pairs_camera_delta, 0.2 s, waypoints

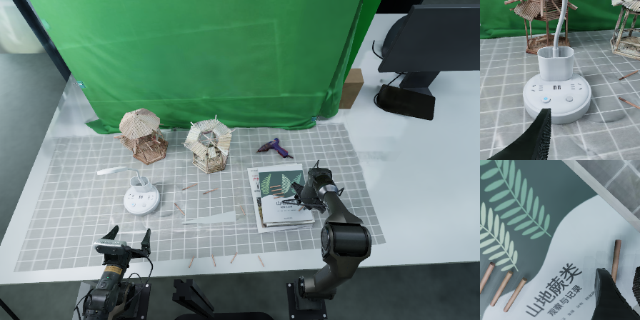R 238 167 1030, -2 53 85, 69 62 -37, 21. L -351 233 892, 8 -65 75, 100 10 -2, 100. Camera 1025, 2 -54 -84

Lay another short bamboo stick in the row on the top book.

R: position x=+2 y=+8 z=+13 rotation rx=-0.2 ry=-0.3 rz=-0.5 grip=+1 | L: position x=+0 y=+0 z=+0
